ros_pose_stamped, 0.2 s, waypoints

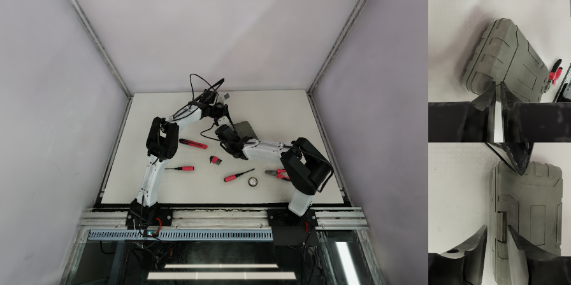R 359 -67 67, 78 3 -62, 33 -87 37, 26. L 450 -66 66, 15 -80 -58, -41 -58 70, 5. Camera -120 2 851, 51 2 -86, 0 -100 -3
right_pose: {position: {x: 0.3588, y: -0.0667, z: 0.0673}, orientation: {x: 0.870, y: 0.236, z: 0.423, w: 0.098}}
right_gripper: {position: 0.0256}
left_pose: {position: {x: 0.4500, y: -0.0657, z: 0.0664}, orientation: {x: 0.874, y: -0.155, z: 0.162, w: 0.431}}
left_gripper: {position: 0.0054}

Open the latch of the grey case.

right_pose: {position: {x: 0.3553, y: -0.0684, z: 0.0506}, orientation: {x: 0.867, y: 0.236, z: 0.428, w: 0.096}}
right_gripper: {position: 0.0248}
left_pose: {position: {x: 0.4514, y: -0.0655, z: 0.0394}, orientation: {x: 0.873, y: -0.157, z: 0.159, w: 0.434}}
left_gripper: {position: 0.0045}
